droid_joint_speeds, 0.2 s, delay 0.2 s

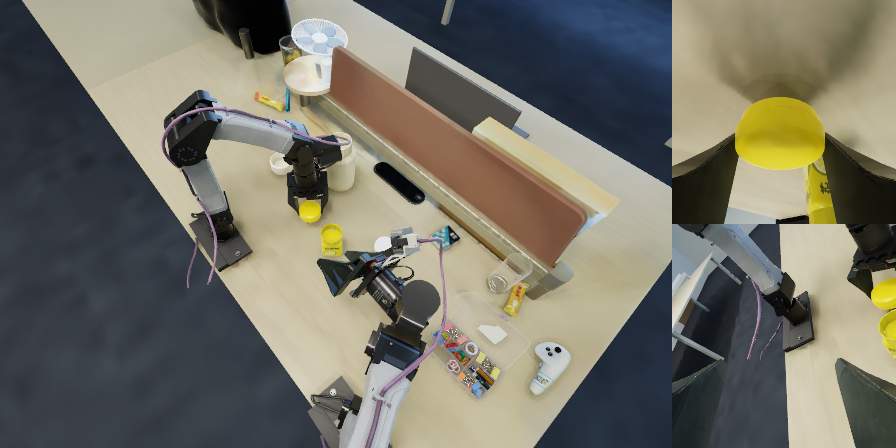R joints 27 54 31 24 -63 40, 146 -54 273, 0 100 1, 78 1 -63, 86. L joints -16 92 56 -53 1 -72, 239 203 51, 2 -2 -100, 83 -56 3, 64. Camera -23 -273 877, 30 41 -86, 79 -61 -1

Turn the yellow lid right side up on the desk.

[0.01, -0.02, -0.03, 0.06, 0.03, 0.02, 0.00, 0.00, 0.06, -0.04, 0.09, 0.00, 0.00, 0.73]
